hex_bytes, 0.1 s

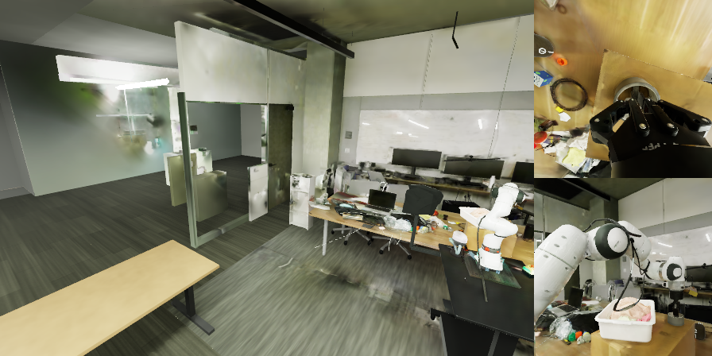R 2475 1098 2364, 0 100 1, -39 1 -92, 14. Camera 1383, 0 26 96, 100 0 0

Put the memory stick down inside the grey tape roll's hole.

800800800800800800FF1
